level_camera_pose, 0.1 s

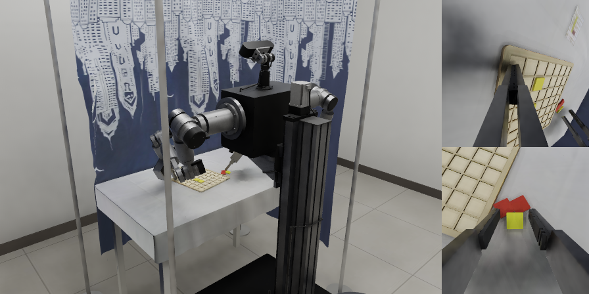R 39 817 1927, -52 82 23, 35 -4 94, 36. L -235 835 1827, 23 83 50, 36 -55 75, 0. Camera 856, 0 34 94, 100 0 0
R510704732448582523535496594036 L441709707523583550536445575000

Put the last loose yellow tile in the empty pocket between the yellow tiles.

R510705732447582522534496594035 L441709707523584549536446576000
